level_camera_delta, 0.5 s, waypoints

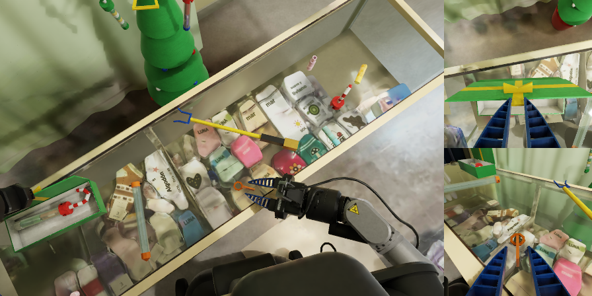R 84 898 115, -89 37 25, 27 0 96, 30. L -471 750 74, -12 97 23, 90 1 43, 18. Camera 910, 0 97 25, 100 0 0

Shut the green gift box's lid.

R500500500500500500501 L515506472515499507497
